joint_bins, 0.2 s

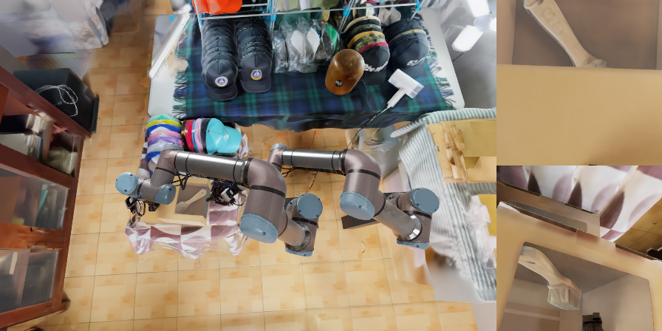R joints 158 -37 72 -179 -54 -23, 60 688 238, -30 83 -47, -94 -35 -1, 0. L joints 163 -64 80 -102 -91 -11, 68 906 248, -1 -7 -100, -100 9 0, 0. Camera -180 516 1456, 31 -1 -95, -5 -100 0

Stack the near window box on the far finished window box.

128 129 126 129 127 130 1 128 129 127 128 128 128 0
